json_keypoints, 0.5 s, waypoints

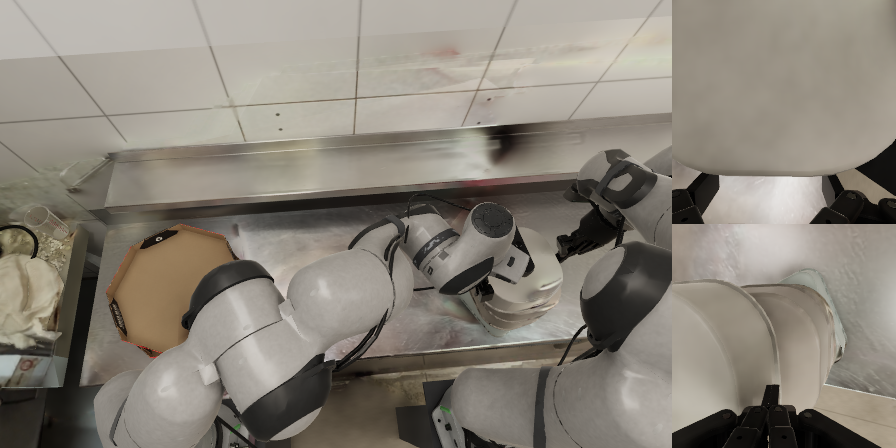R 322 -560 279, -18 28 -94, 5 -96 -29, 0. L 299 -348 255, 0 -20 -98, -99 -13 3, 85. Camera 28 1 1213, 42 -3 -91, -8 -100 -1
{"right": {"points": [343.9, -593.8, 392.2, 321.4, -550.7, 282.0, 322.4, -570.0, 276.1]}, "left": {"points": [298.9, -324.0, 373.1, 246.7, -354.7, 256.9, 351.0, -341.4, 254.1]}}

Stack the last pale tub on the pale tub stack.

{"right": {"points": [338.7, -599.8, 361.8, 313.1, -548.3, 256.0, 314.1, -566.9, 248.6]}, "left": {"points": [285.4, -397.9, 360.7, 236.5, -434.3, 244.8, 341.0, -422.0, 244.5]}}
